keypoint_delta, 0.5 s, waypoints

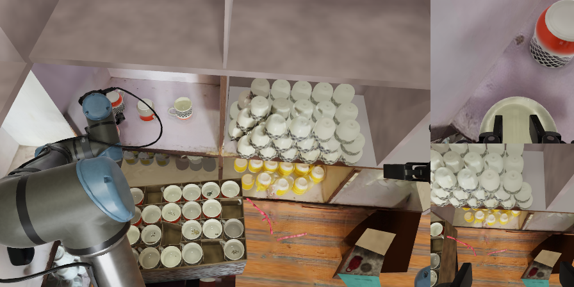R 399 596 291, 2 88 48, 100 -1 -2, 88. L -394 973 649, -23 89 39, 87 0 49, 31. Camera 1027, 0 86 51, 100 0 0

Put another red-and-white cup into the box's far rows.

L511482456557500506491501510
